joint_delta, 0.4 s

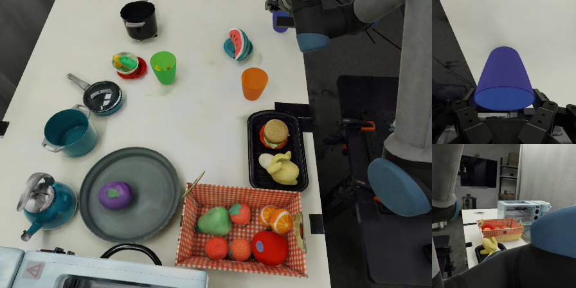R joints -248 -53 115 -190 -104 -162, 321 -585 83, 0 -64 -77, 100 0 0, 74. Camera 499 274 750, 2 -46 -89, -100 -7 1

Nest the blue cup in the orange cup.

R512416530551510487460
